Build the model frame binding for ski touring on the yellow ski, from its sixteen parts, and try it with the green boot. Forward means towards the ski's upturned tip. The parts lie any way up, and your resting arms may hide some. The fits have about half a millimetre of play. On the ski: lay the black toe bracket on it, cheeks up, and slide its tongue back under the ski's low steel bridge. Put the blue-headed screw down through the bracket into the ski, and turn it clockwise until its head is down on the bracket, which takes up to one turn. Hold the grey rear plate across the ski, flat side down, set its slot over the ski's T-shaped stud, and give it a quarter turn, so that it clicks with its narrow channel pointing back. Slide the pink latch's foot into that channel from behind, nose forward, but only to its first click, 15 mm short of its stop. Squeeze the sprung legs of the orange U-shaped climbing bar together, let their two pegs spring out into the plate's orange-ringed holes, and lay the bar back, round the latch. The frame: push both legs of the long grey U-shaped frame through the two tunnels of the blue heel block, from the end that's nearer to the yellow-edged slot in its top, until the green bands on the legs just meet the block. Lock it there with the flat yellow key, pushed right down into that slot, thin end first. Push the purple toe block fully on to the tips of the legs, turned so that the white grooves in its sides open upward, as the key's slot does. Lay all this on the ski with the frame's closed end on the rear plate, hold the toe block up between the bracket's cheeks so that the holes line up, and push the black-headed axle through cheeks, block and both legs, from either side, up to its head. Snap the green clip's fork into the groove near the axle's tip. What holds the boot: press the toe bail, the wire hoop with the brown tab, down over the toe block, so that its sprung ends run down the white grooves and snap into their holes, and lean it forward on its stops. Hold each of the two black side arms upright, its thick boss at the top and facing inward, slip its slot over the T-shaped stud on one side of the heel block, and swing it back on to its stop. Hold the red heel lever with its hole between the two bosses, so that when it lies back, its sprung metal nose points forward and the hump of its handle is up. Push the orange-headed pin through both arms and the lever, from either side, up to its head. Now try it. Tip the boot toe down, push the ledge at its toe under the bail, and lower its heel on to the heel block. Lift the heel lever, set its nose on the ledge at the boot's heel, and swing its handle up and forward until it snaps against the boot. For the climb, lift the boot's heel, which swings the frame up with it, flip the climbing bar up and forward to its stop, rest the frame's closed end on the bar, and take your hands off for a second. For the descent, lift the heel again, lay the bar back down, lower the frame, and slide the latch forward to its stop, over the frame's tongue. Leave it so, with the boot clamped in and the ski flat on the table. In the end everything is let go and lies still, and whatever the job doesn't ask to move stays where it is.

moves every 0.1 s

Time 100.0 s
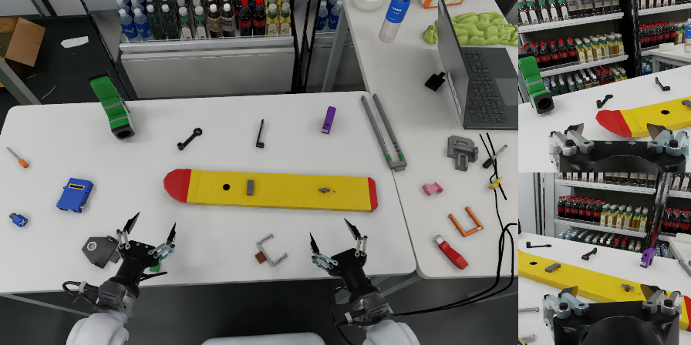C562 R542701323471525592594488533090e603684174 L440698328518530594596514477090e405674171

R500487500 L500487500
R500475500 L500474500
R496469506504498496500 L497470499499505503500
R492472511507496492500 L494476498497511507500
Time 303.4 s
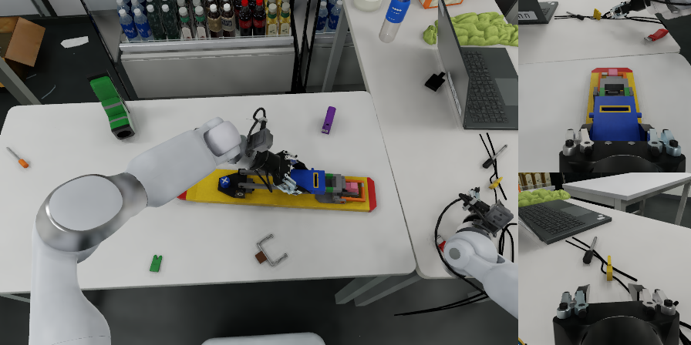C562 R658716351559547566574501433056e649635234 L535708355575567495493500400060e434618293

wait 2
L498505501500499499490
L497510501
L496511499
L497509500
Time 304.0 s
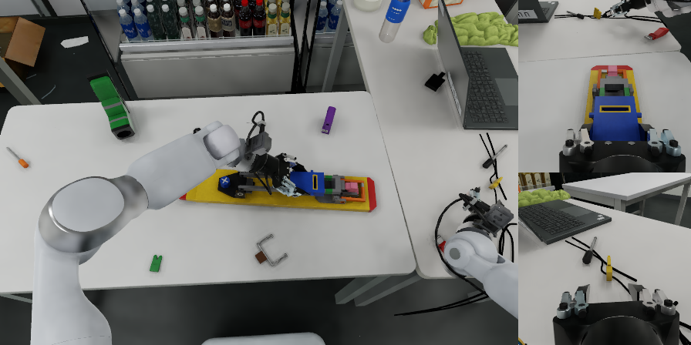C562 R658716351559547566574501433056e649635234 L535711355575566495494500400060e434620293

L498508501
L498509501
L499508500
L499507500
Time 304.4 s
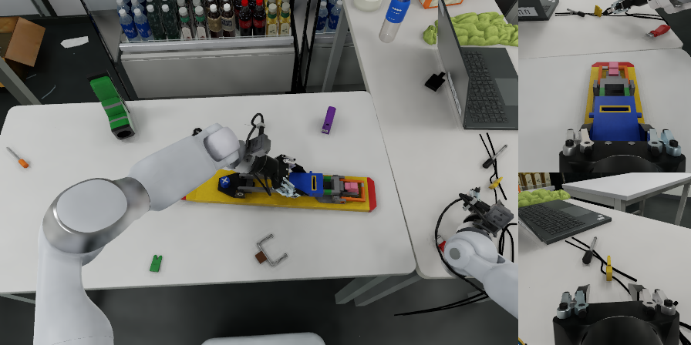C562 R658716351559547566574501433056e649635234 L535713355575566496494500400060e434621293

L499508500
L499506500
L499504500
L499502501
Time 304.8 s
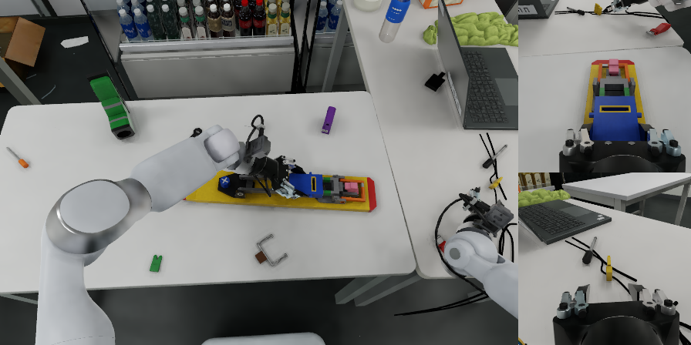C562 R658716351559547566574501433056e649635234 L535714355575566496494500400060e435622293

L499502500
L499502500
L499502500
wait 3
L500500500
L501500500
L502500500
L503500500
L502500500
hold
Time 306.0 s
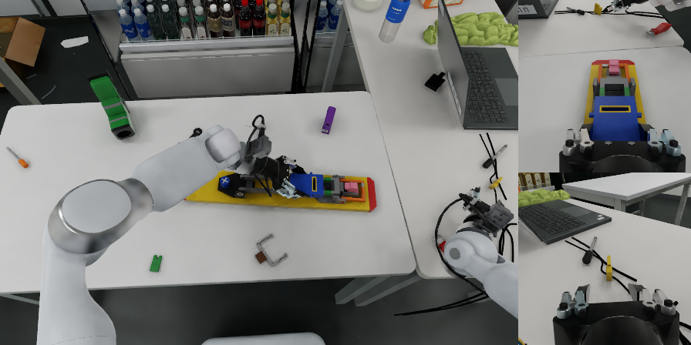C562 R658716351559547566574501433056e649635234 L535715355575566496494500400060e435623293

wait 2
L499500500
L498500500
L497500500
L495500500
L496500500
L498501500
hold
L498501500
L500501500
L501501500
L502501500
L503501500
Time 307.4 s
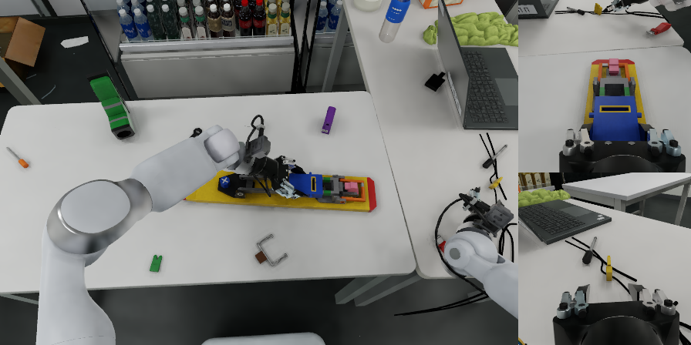C562 R658716351559547566574501433056e649635234 L535715355575566496494500400060e435623293

L502501500
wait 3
L501501500
hold
L502501499
L502501499
L502501500
hold
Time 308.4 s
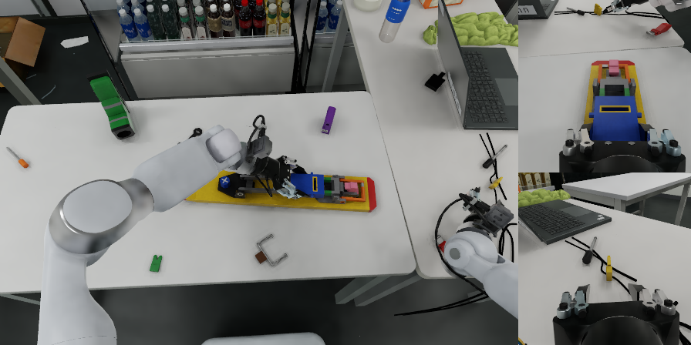C562 R658716351559547566574501433056e649635234 L536715355575566495494500400060e435623293

hold
hold
hold
L500501500500500499514
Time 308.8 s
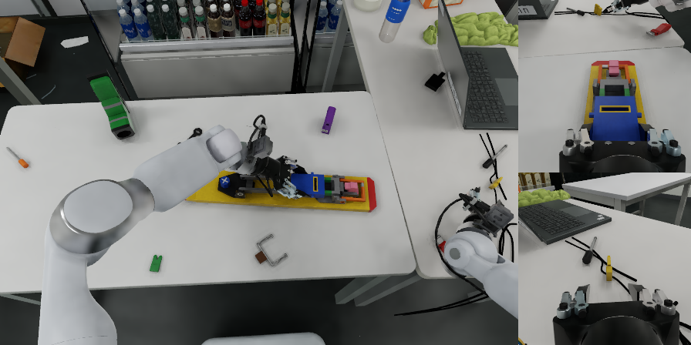C562 R658716351559547566574501433056e649635234 L536715355575565496494500400061e436623293

L500501500500500499508
L500500500500500500505
L500497500
L494492500
